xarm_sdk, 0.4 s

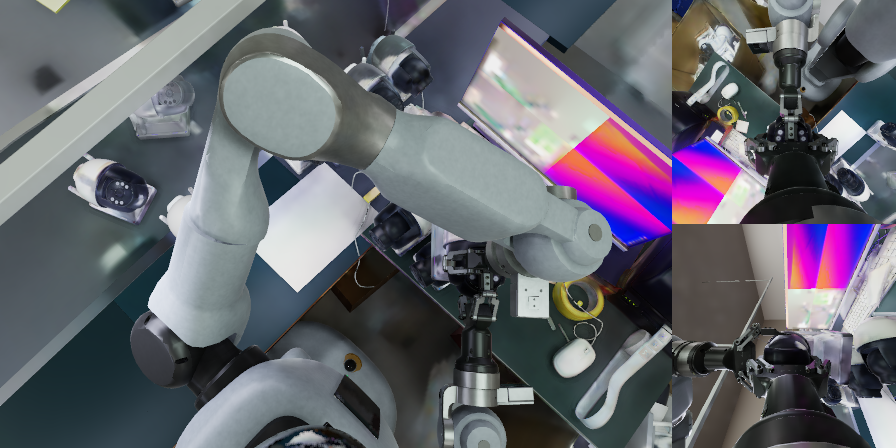R 400 -7 384, 77 63 7, 5 4 -100, 90. L 382 -21 376, 2 2 -100, -64 76 0, 102. Camera 117 67 1182, 19 18 -96, 68 -73 0
right.set_servo_cartesian([400.1, -6.9, 384.2, -86.1, 0.0, -50.7])
right.set_gripper_position(755)
left.set_servo_cartesian([382.4, -21.0, 376.0, 179.9, 1.7, -139.9])
left.set_gripper_position(850)

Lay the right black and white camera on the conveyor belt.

right.set_servo_cartesian([399.6, -6.3, 385.0, -85.8, 0.0, -50.6])
right.set_gripper_position(411)
left.set_servo_cartesian([381.5, -20.3, 372.0, 180.0, 1.8, -140.2])
left.set_gripper_position(500)
